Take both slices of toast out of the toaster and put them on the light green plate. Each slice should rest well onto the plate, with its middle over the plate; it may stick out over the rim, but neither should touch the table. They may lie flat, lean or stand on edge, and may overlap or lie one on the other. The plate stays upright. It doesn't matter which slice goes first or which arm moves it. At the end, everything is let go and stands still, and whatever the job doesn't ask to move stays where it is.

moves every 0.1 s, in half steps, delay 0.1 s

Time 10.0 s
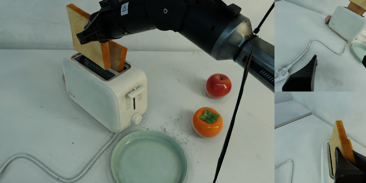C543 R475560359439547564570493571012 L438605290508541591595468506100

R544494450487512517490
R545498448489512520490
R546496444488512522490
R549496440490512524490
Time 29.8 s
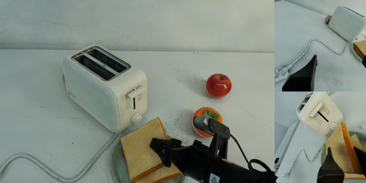C543 R512610326444542572574564520047 L438605290508541591595468506100

R555510512501496502509
R553486512501496502505
R547462508
R542432499505498503510
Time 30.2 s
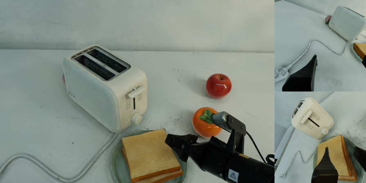C543 R523609330444541572573565521056 L438605290508541591595468506100

R542418488509500504510
R539418477513502505517
R537424470514502508514
R530438471514502508514
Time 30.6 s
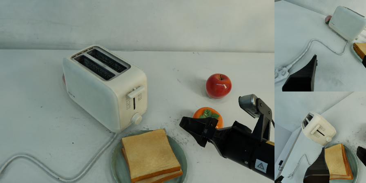C543 R529594328443532576571566525076 L438605290508541591595468506100

R523450475513502505509
R513472483508500502505
R507488489
R504500493
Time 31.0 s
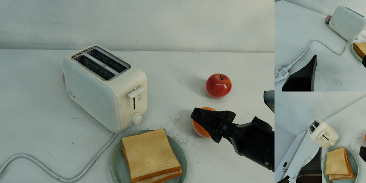C543 R532587326443526578569566529083 L438605290508541591595468506100

R504504493
R504504493
R502504492
R502504494
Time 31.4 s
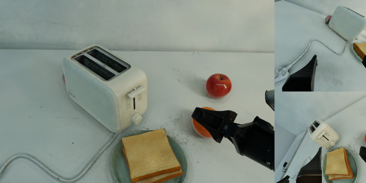C543 R532587326443526578569566529083 L438605290508541591595468506100

R502504494
R502504494
R502504494
R502504494
R502502494
R501500496
hold
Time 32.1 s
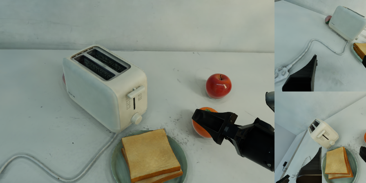C543 R532587325443526578569566529083 L438605290508541591595468506100

hold
hold
hold
hold
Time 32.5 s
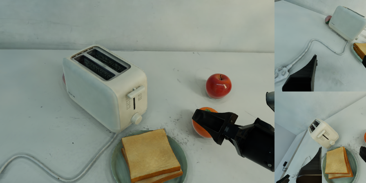C543 R532587325443527578569566529083 L438605290508541591595468506100

hold
hold
hold
hold
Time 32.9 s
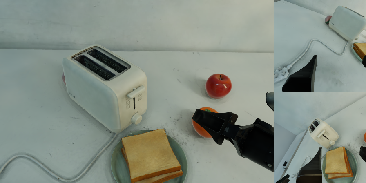C543 R532587325443527578569566529083 L438605290508541591595468506100

hold
hold
hold
hold
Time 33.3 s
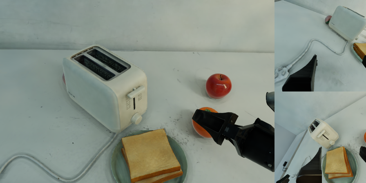C543 R532587325443527578569566529083 L438605290508541591595468506100

done
